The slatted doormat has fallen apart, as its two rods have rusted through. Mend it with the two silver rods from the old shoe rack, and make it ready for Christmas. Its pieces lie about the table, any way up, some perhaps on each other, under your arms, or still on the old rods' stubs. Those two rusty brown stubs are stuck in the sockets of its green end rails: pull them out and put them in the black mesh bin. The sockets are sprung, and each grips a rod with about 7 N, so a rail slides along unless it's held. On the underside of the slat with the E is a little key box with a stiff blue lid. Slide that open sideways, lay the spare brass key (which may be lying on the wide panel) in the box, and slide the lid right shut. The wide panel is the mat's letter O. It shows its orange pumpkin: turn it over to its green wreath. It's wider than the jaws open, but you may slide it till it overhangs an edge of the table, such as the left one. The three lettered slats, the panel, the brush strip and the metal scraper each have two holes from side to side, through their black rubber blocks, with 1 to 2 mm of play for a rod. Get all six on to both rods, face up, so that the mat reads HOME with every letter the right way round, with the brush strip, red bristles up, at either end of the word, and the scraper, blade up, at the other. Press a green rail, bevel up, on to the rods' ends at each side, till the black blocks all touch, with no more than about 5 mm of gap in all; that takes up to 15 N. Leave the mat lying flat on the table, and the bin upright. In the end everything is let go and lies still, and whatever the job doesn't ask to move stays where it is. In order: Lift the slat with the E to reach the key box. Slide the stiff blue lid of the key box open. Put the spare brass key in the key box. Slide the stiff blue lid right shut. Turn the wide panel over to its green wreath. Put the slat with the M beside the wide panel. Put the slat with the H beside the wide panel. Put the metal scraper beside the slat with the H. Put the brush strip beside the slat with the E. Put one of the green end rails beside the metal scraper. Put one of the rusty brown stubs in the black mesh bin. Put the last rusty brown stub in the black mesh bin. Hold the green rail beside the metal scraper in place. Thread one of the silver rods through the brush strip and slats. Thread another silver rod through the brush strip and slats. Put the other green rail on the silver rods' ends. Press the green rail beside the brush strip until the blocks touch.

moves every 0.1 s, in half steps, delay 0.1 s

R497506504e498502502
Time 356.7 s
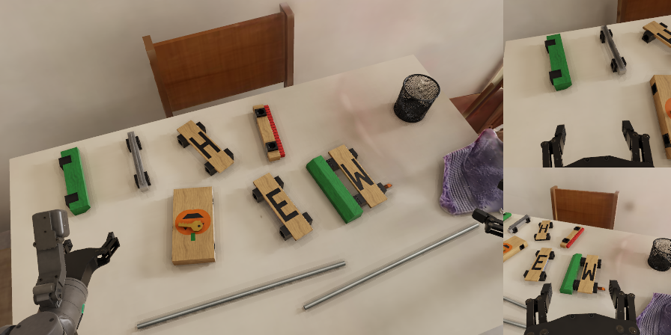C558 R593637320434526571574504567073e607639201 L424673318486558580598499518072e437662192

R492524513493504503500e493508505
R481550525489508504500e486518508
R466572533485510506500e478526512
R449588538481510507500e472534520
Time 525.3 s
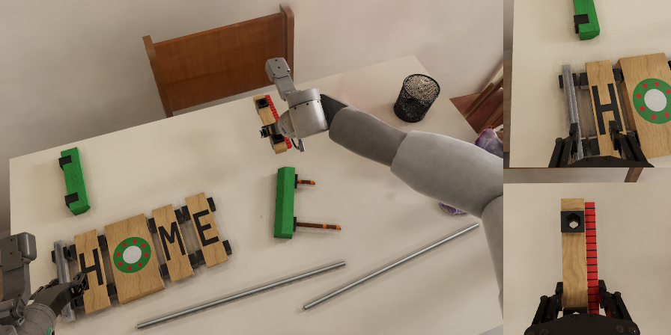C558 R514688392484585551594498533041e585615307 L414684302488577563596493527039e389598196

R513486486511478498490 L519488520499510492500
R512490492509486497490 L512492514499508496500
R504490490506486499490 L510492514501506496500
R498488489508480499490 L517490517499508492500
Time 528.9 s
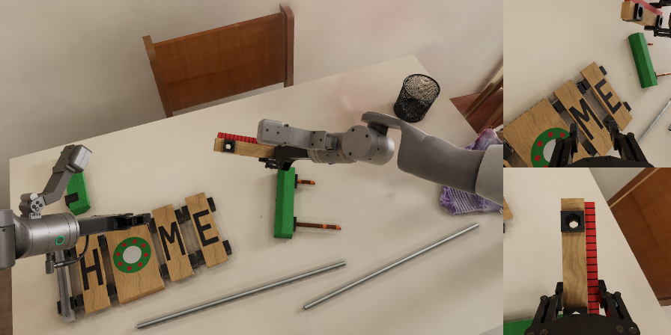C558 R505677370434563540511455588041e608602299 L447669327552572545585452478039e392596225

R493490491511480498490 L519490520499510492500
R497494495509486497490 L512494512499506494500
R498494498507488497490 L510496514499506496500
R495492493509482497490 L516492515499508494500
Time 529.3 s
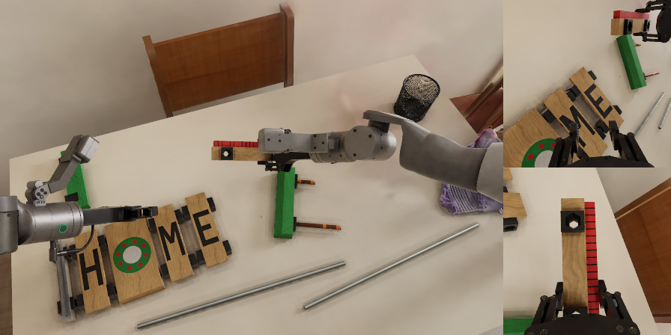C558 R504676368430562536499449586041e609601299 L451668330558570541581448473039e393596230

R492490490511480498490 L519490518499508494500
R495494495506486499490 L512496512499506496500
R493494495506486499490 L512496512499508494500
R493492493511482498490 L516494515499508494500
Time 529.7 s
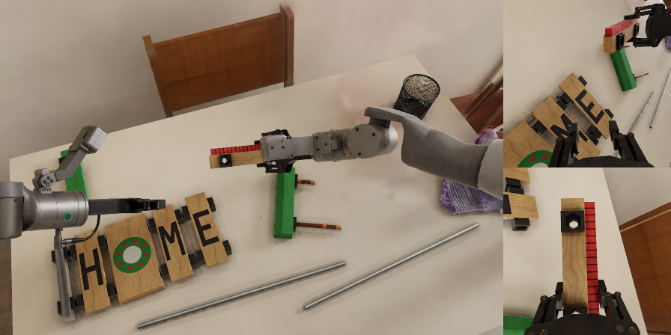C558 R502674366426561530488445583041e608600300 L455666332564567537577444469039e396596235

R490492488511480498490 L517492517499508494500
R495494495507486497490 L512494512499506494500
R491494492507486497490 L512496514499506496500
R488490490511482498490 L516494515497510493500
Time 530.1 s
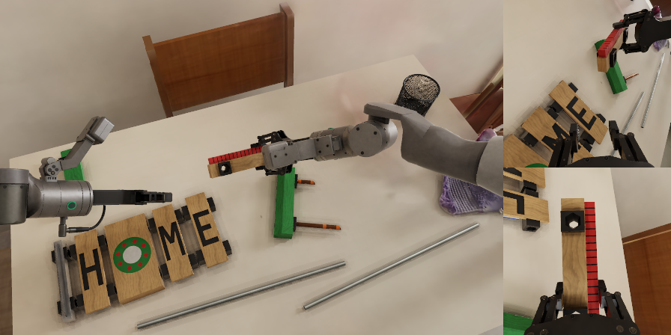C558 R501673363424561524477441577041e607599300 L459664335569564533572440465039e398596240

R484490485511478498490 L520492516497510491500
R491494492506486499490 L510498512499504496500
R487494492506488499490 L508500510498504498500
R482494487509486497490 L512496510499508496500
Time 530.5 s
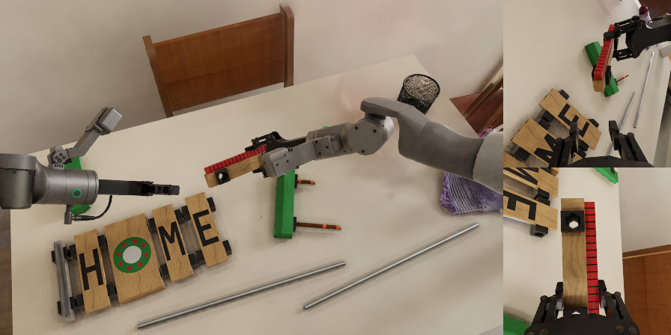C558 R499672360422560518467437570041e606599301 L462662338574561528567437462039e402597245

R476490484509484497490 L514496513499508494500
R477490482509482497490 L514496515499506494500
R486492489504488499490 L507500509
R485494491504492499490 L505500505498504498500
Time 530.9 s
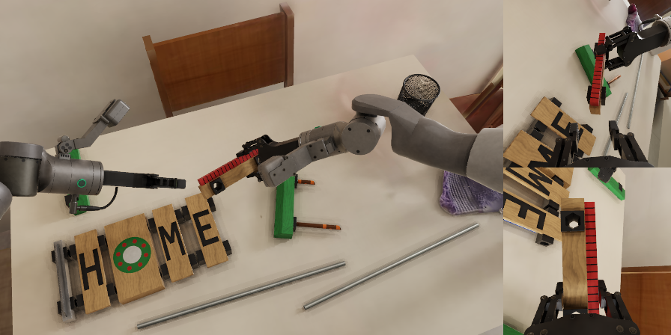C558 R495671356421560512459434563041e604598303 L466661340578558524562434458039e405597250

R482494489504492499490 L505500505
R474492483504490501490 L507500507498504498500
R476492484506490499490 L505500505
R480492486504492499490 L503500507498502498500
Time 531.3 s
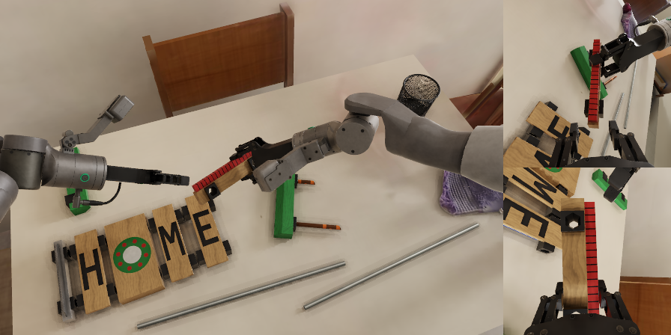C558 R491670354421561509455432558041e602598304 L467660342580557521560432457039e408598253

R482492487504492501490 L503500505498504498500
R484494487504492499490 L503502505
R484494489504494499490 L503502505500502498500
R485494491502494500490 L504500503
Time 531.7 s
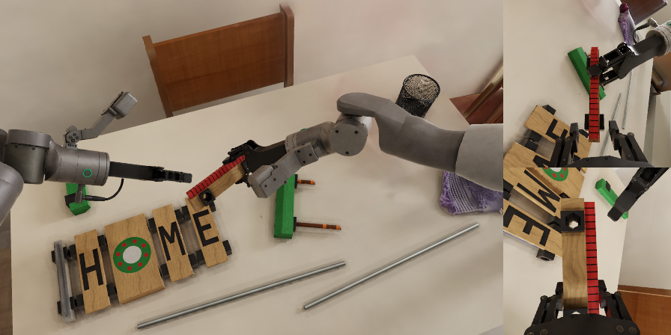C558 R488669351421561507452431554041e601597304 L469659343581555519558431456039e410598255

R487496492502494500490 L502502502498502498500
R489496496 L502500502
R490496496502496498490 L499502504
R491496494 L500502502
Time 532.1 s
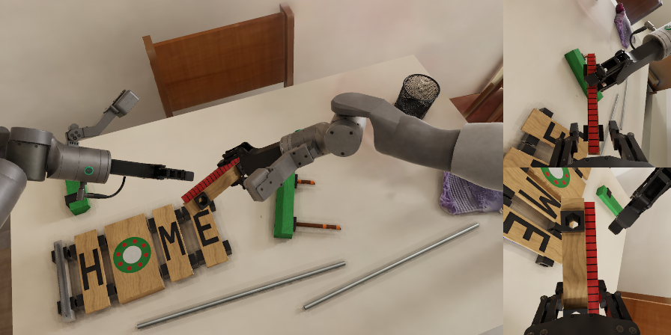C558 R486669350421561505450431552041e600597305 L470659343582554518556430455039e411598256

R491496494502496500490 L500502502500502500500
R491496494 L502502502
R490496496504496501490 L502502502500502500500
R490496496 L500500500
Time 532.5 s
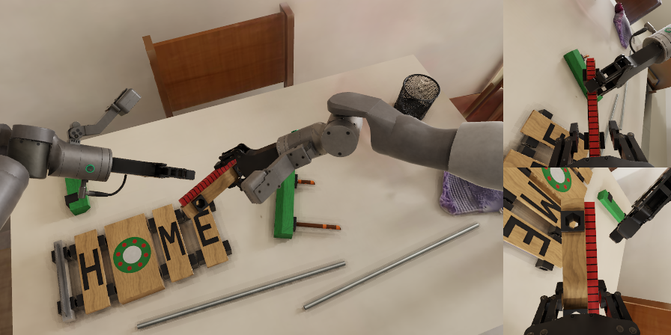C558 R484669348421561504449430550041e599597306 L470659344582554517555430455039e412598257

R491496494502496498490 L500500502498502498500
R491496494 L500500502
R491496494 L500504502
R491496494502496500490 L500502502
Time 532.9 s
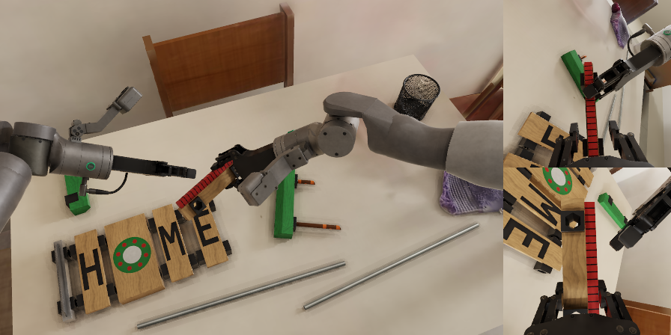C558 R483668348421561503447430549041e598597306 L471658344583553516554429454039e414599259

R491496494 L502502502
R492496497 L500502500500502500500
R496496501
R496496499
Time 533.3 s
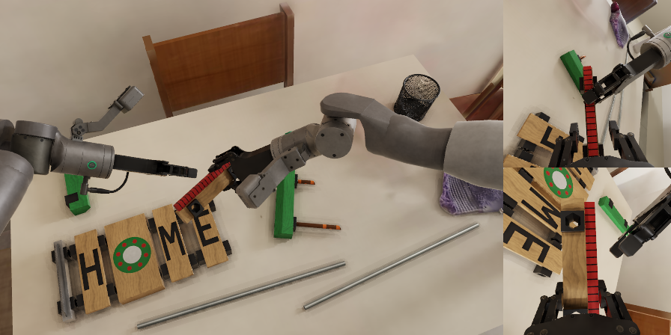C558 R482668346421561502447430548041e597597306 L471658345584553515553429454039e415599259

hold
hold
hold
hold
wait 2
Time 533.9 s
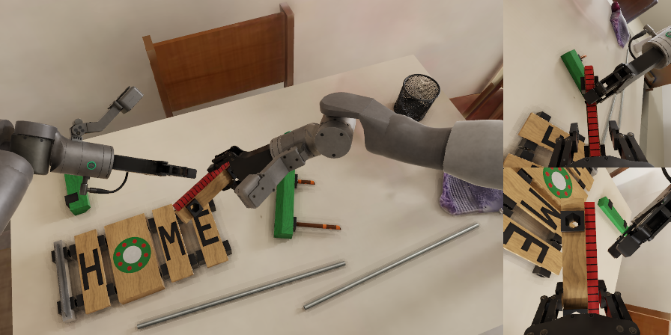C558 R481668346421561502447430547041e597597306 L471659345583553515553429454039e415599259

hold
L516512499
L529522497
L527518495
L521514496500502498500
L521512497
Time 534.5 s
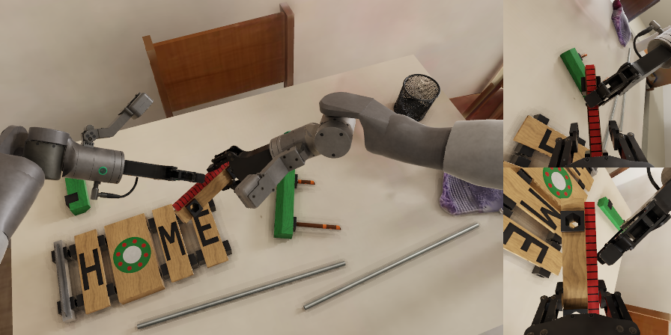C558 R481667346421561502447430547041e597597306 L474662344583553515554429454039e415600259

L521512497
L514508498
L513506498
L513506498
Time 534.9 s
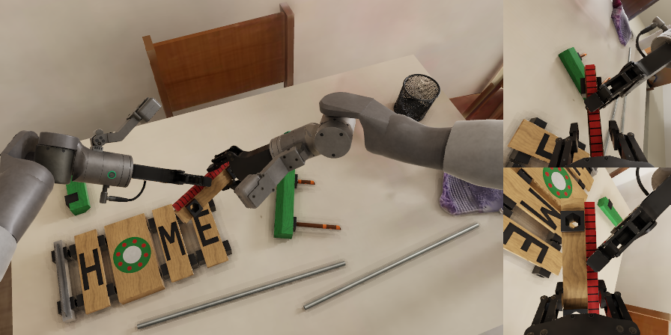C558 R481667346421561502447430547041e597597306 L478665344584553515553429454039e416602260

L514506498
L514508498
L512506500
L508502499
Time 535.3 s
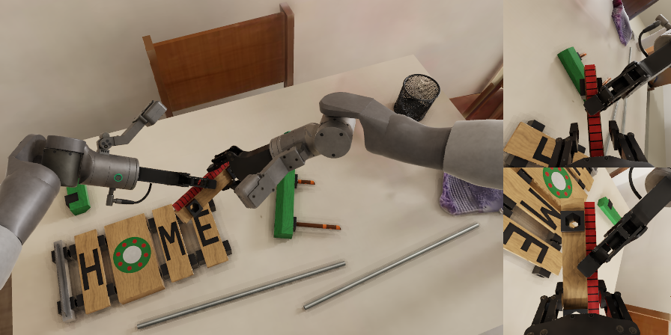C558 R481667346421561502447430547041e597597306 L480667343584553515553429454039e416603260

L504498501
hold
hold
L500498502500500500460
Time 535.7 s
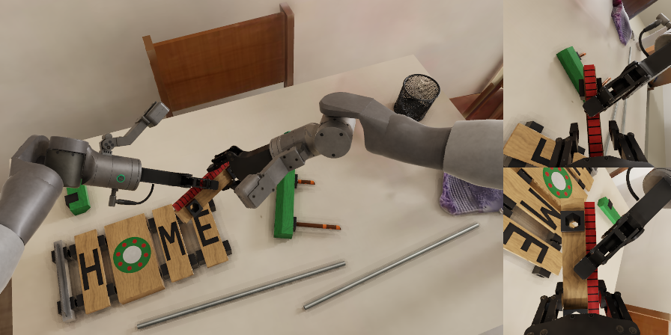C558 R481667346421561502447430547041e597597306 L481667343584553515553429454039e416603260

L500498502500500500460
L500498500500500500474
L500500500500500500484
L500500500500500500484
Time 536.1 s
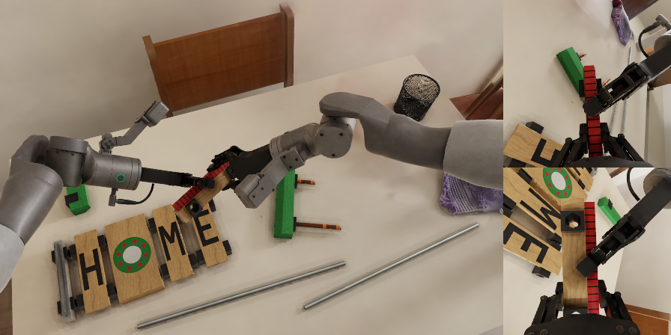C558 R481667346421561502447430547041e597597306 L480667343584553515553429454017e416603260

L500500500500500500484
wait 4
R500500500500498500521
R500500500500498500521
R500502502500500498518
R502502502
hold
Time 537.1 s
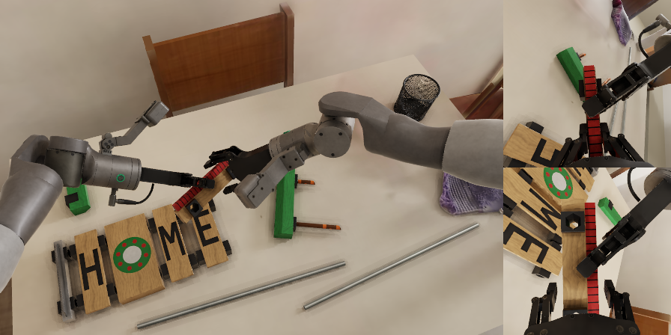C558 R481667346421562502446430547061e597596306 L480667343584553515553429454017e416603260

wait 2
R511492498
R519484495
R521480496
R519480493
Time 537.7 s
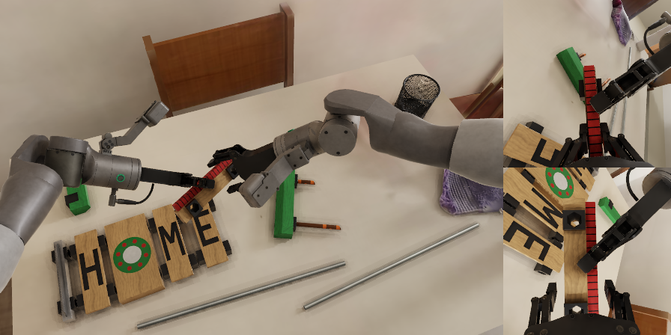C558 R484666346422562502446430546061e599595305 L480667343584553515553429454017e416603260

R519480493
R521480496500502502500
R521480496498504502500
R521480496
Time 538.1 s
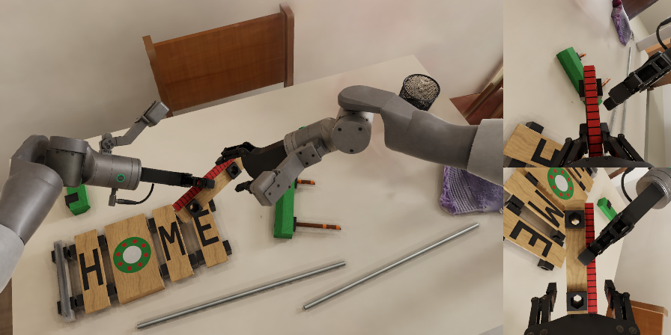C558 R488662345421562502446430547061e604594303 L480667343584553515553429454017e416603260

R521478496498504502500
R517482497
R520490501493516503500 L504508499500488510490
R524494504487528504500 L507514497503478519490
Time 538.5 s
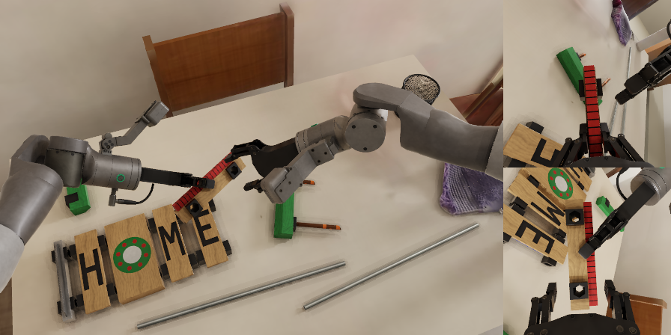C558 R492659344421561504449431551061e608592300 L480668344582554517556430455017e415603259

R516496501489518504500 L510502490502488511490
R514498502489518504500 L512502492504486511490
R519500507485528506500 L509512497505474519490
R523502506483532505500 L512514490504474521490
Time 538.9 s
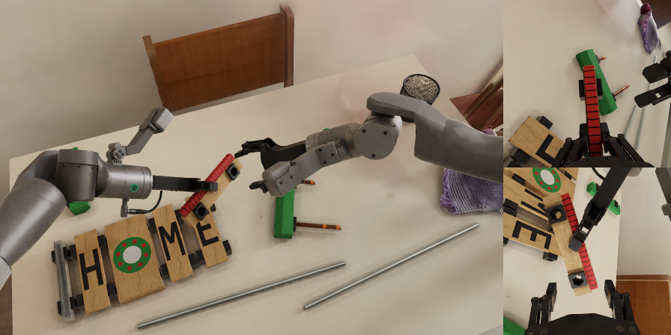C558 R496659346421560513461435565061e613593297 L481670344571564530570439463017e409602253

R523504506483532505500 L515514486504476521490
R521502506485530506500 L514514488504474521490
R523504506485530506500 L516514489504474521490
R523502506483532505500 L516516489504474521490
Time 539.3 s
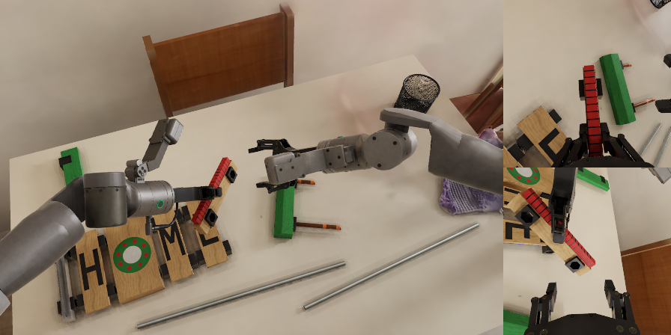C558 R501659348423559524481443580061e618593293 L482674343551573546586454478017e406603250

R523504506483532505500 L516516489504474521490
R521502506483530505500 L518518489503474521490
R524504504483530503500 L518520489503476521490
R523502506485532504500 L518520489503476521490
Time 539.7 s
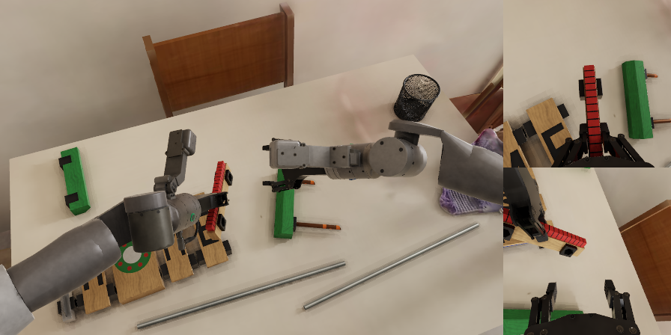C558 R506660350428561534503453588061e621594289 L483677342527578557595469497017e409604253

R521502506483532505500 L516520489503474521490e541532533
R521502506483530505500 L516520489504474521490e549534535
R523502506485530506500 L520518489504474521490
R514502502491518503500 L518518489502474523490
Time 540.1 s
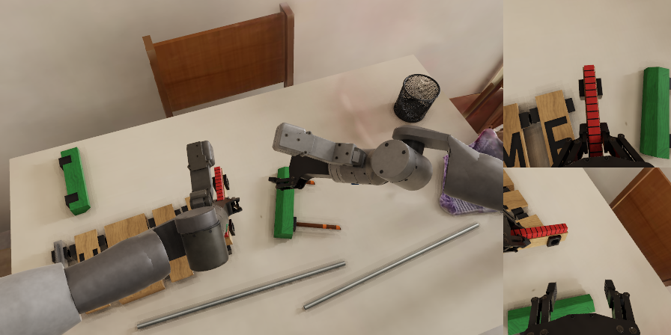C558 R511661351434563542523464590061e622594288 L485681340505578562598483514017e416608259

L515520493504474521490
L511524496504480515490
L509528495500488510490e547490524
L500526498501490508490e539484521
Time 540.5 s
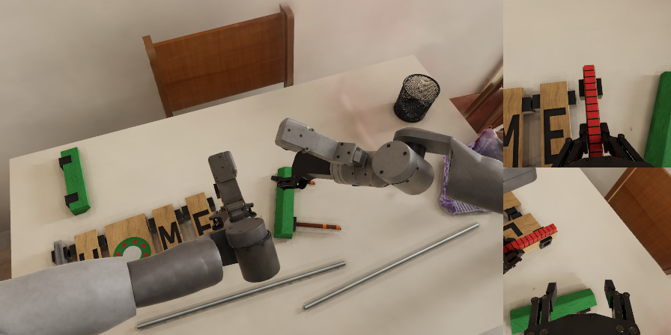C558 R513661352437564545530467589061e623595287 L488685338481576562595497533017e430612267

L500512502503496509490
L498514500
L500516502
L498516502
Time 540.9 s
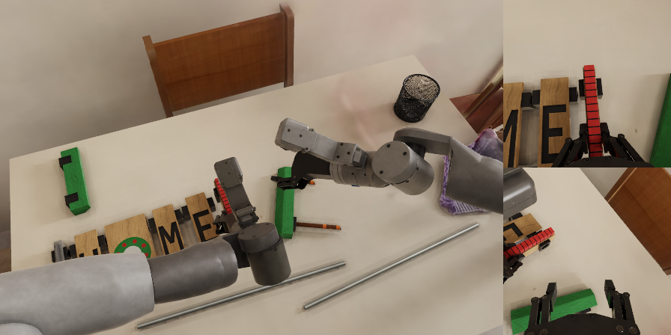C558 R512661352437564545530467589061e623595287 L488689338476575562593501535017e435610270

L500514500e507490505
L500514500e507490505
L499510504
L500510502
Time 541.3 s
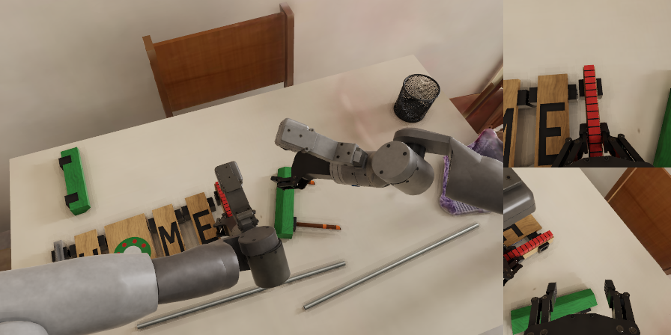C558 R512661352437564545531467589061e623595287 L488691338476575562594501535017e436610270

L500510500
L500510500
L500510502
L502510502
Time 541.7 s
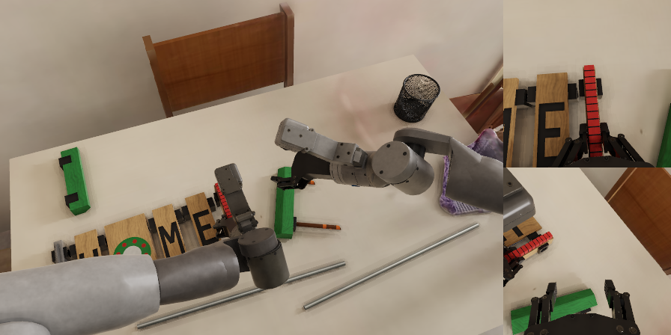C558 R512661352437564545531467589061e623595287 L487693338476575562593501536017e436611270

L502510500
L500506500
L500506500
L500508502
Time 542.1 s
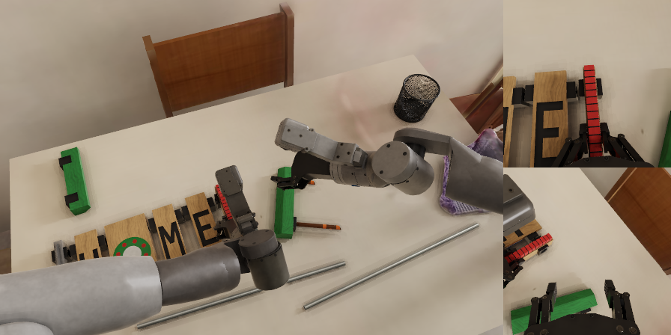C558 R512661352437564545531467589061e623595287 L488695338476575562593501536017e437612270

L500510500
L500510500
L502510500
L500508502
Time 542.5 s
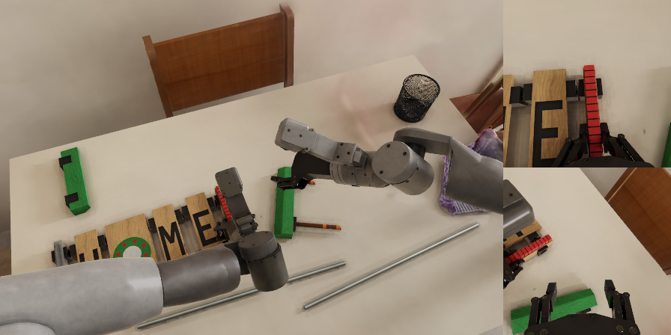C558 R512661352437564545531467589061e623595287 L487697338476575562593501536017e437613270

L500504502
hold
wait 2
L500502500500500500520
L500502500500500500520
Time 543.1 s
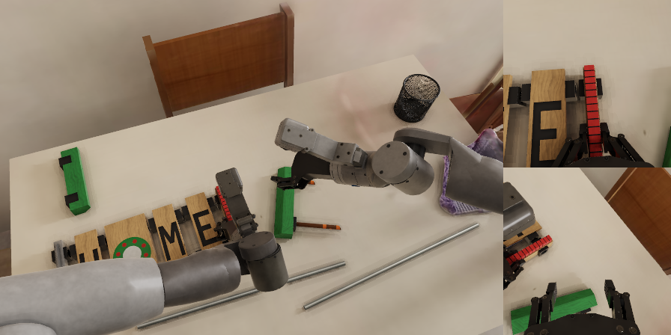C558 R512661352437564545531467589061e623595287 L487697338476575562593501535018e437613270

L500500498500500500516
hold
hold
hold
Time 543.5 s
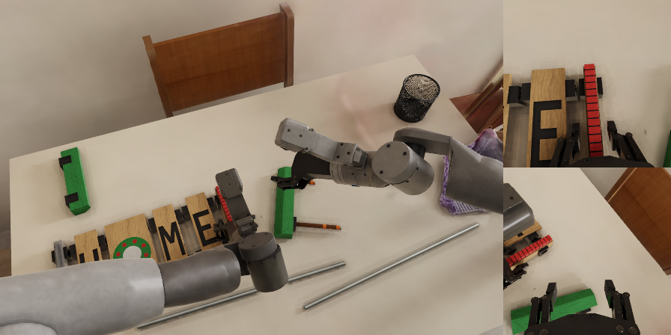C558 R512661352437564545531467589061e623595287 L488698338476575562594501535035e437613270

hold
R510502504496506501500 L503488496
R521504508491514503500 L504478490
R529504511491516503500 L504472489
R521502506496512501500 L501480492
R519502505496510501500 L507480495
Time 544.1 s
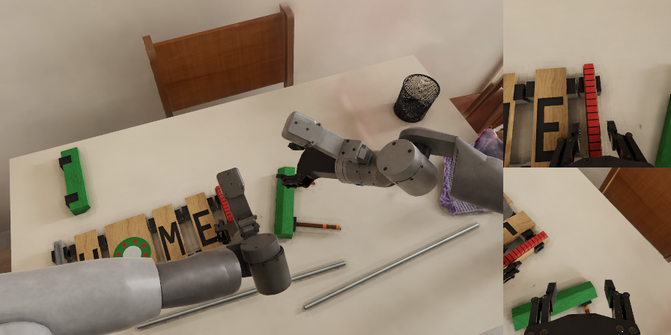C558 R516662353440565547539472588061e624595285 L488694337476574562594501535035e437611270

R521504506493512503500 L512478492500502498500
R525504510494514501500 L515474493502504498500
R523504508494512501500 L512476492502504500500e501472506
R519502507494510501500 L511478494e503472507
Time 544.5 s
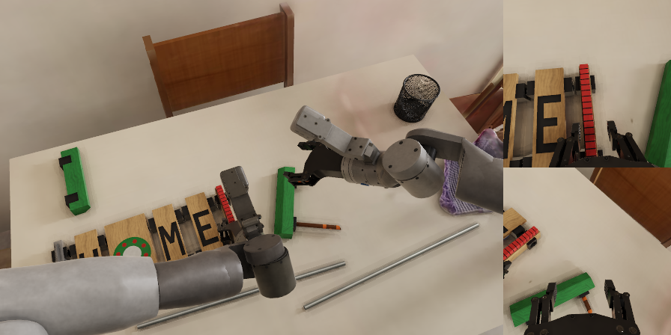C558 R520663354444567549547477585061e625595284 L491689335477574563594500534035e436609271

R521504508494512501500 L520486501504508501500
R523502510495514503500 L525494506504512501500
R525504510493512503500 L529498507504514501500
R523504508494512501500 L529498507504514501500
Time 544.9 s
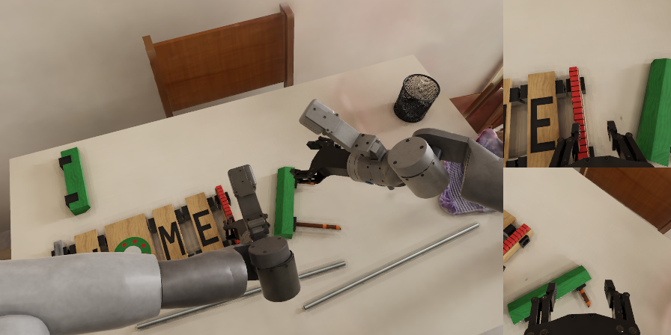C558 R524663356447568550554482582061e626595283 L495687335481572566596499528035e438606272

R523502510494512501500 L527500507504512501500
R523502508494512501500 L527500511504512501500
R525504510496514501500 L527502511504514501500
R524504512496514501500 L527502511506512501500
